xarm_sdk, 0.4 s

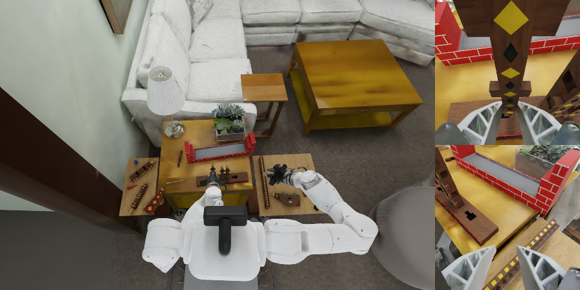R 420 -270 151, 49 55 -68, 74 -67 -1, 31. L 418 48 99, 71 4 -70, 3 -100 -2, 14. Camera -98 8 1389, 50 1 -87, 0 -100 -1
right.set_servo_cartesian([419.8, -270.3, 150.8, -179.3, -47.1, 47.5])
right.set_gripper_position(243)
left.set_servo_cartesian([418.2, 48.3, 99.3, -178.2, -45.2, 0.3])
left.set_gripper_position(108)

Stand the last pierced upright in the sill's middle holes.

right.set_servo_cartesian([419.6, -270.6, 150.7, -179.4, -47.0, 47.5])
right.set_gripper_position(238)
left.set_servo_cartesian([417.9, 27.4, 91.5, -182.4, -45.0, 6.3])
left.set_gripper_position(0)
